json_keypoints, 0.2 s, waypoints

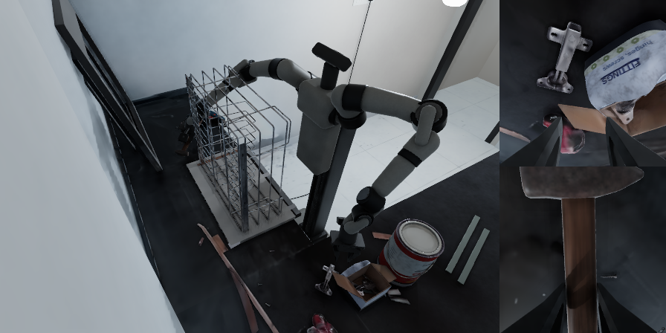R 451 -473 58, 20 -16 -97, 71 -65 26, 25. L 225 474 132, 14 23 -96, -80 60 3, 36. Camera 730 748 1033, -34 -63 -70, -88 47 0
{"right": {"points": [426.9, -453.1, 174.0, 435.3, -458.0, 52.3, 467.5, -487.4, 64.1]}, "left": {"points": [207.8, 446.2, 247.3, 202.5, 490.9, 132.6, 247.5, 457.3, 131.2]}}

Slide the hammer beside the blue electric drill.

{"right": {"points": [426.3, -449.7, 186.9, 449.7, -469.3, 70.4, 466.4, -478.1, 76.9]}, "left": {"points": [209.7, 409.1, 230.6, 221.1, 470.7, 124.0, 261.5, 427.6, 119.9]}}
